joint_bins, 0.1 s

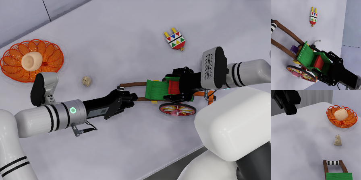R joints 19 78 -154 -116 -1 25 50, 294 -60 119, 47 59 -66, 79 -62 1, 54. L joints -30 -97 82 71 83 100 -196, 286 66 229, -14 -86 -48, 9 -50 86, 19. Camera 14 224 1205, 28 -17 -94, -53 -85 0

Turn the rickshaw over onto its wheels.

128 128 128 128 128 128 128 51 128 128 128 128 128 128 128 76
